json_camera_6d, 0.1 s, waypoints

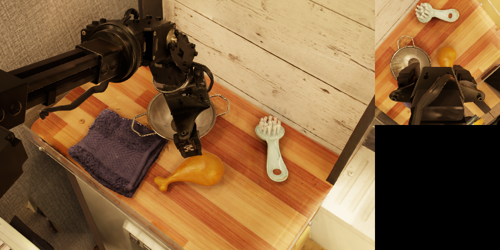R 1 4 600, 21 53 82, 12 82 -56, 56. Camera 582, 0 -56 -83
{"arm": {"position": [0.001, 0.004, 0.600], "rotation": [0.971, -0.214, -0.104, 0.120, 0.818, -0.563], "gripper": 0.056}}

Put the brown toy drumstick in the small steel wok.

{"arm": {"position": [0.013, 0.020, 0.600], "rotation": [0.975, -0.098, -0.200, -0.033, 0.825, -0.565], "gripper": 0.056}}
